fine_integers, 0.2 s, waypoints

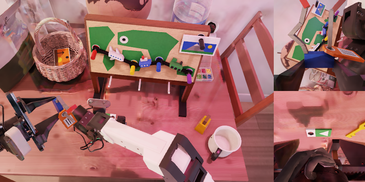R 357 96 48, 57 -5 -82, 9 100 1, 86. L 275 196 312, 64 -76 -12, -47 -26 -85, 48. Camera 0 4 849, 52 -3 -85, -1 -100 3
35722,9557,4803,1177,25308,-293,8612,27499,19568,31218,-13389,18475,-20072,4778

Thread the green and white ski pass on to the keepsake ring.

36074,9352,4198,1291,25493,-411,8756,27505,19573,31216,-13387,18492,-20083,539
